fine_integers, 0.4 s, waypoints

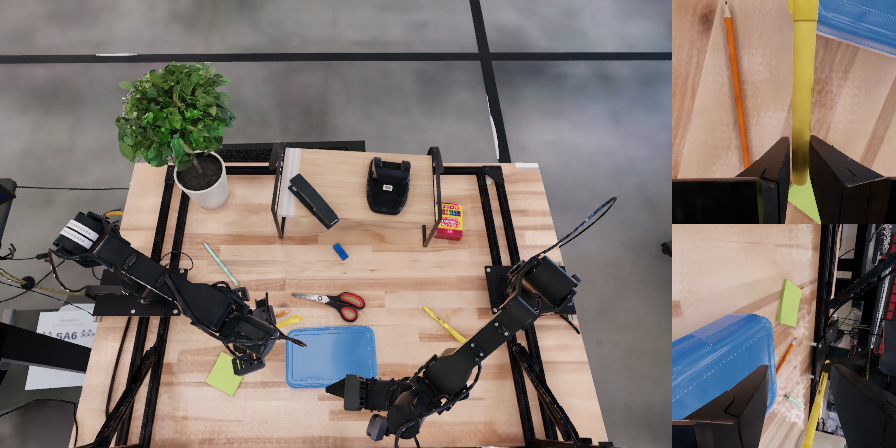R -244 4 137, 10 88 -46, 0 46 89, 32. L -126 197 104, 0 -12 -99, -95 -30 4, 8. Camera -291 14 1051, 42 -1 -91, -1 -100 1
-24404,375,13679,738,26153,15850,3160,-12566,19650,10447,24590,-17931,1087,783

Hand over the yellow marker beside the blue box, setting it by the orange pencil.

-24406,378,13675,735,26157,15854,3188,-12728,20641,6909,26470,-16335,383,0
